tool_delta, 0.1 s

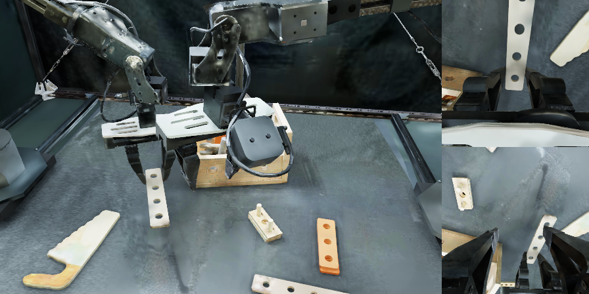R -13 315 394, -6 100 2, -88 -5 -48, 52. L -123 405 511, 0 100 0, -95 -1 -31, 29. Camera 480, 0 55 83, 100 0 0

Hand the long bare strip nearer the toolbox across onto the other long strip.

R514508555506505512499 L546460495501500495488
